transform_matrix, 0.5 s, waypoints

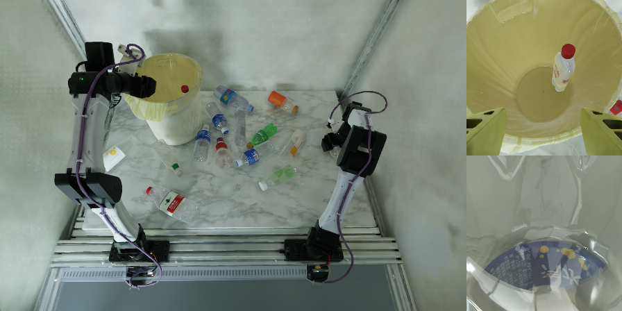R 421 -471 16, 1 0 -100, 15 -99 0, 68. L 457 266 372, 71 -28 -64, -37 -93 0, 54. Camera -168 -10 963, 51 -2 -86, -1 -100 1
right matrix: 0.988 0.151 0.007 0.421 0.151 -0.989 0.000 -0.471 0.007 0.001 -1.000 0.016; gripper: 0.068
left matrix: 0.596 -0.373 0.711 0.457 -0.243 -0.928 -0.283 0.266 0.766 -0.004 -0.643 0.372; gripper: 0.054

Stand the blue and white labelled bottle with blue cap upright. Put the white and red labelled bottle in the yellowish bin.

right matrix: 0.980 0.168 0.111 0.401 0.166 -0.986 0.023 -0.478 0.113 -0.004 -0.994 0.086; gripper: 0.069
left matrix: 0.596 -0.374 0.711 0.457 -0.244 -0.928 -0.284 0.266 0.766 -0.004 -0.643 0.372
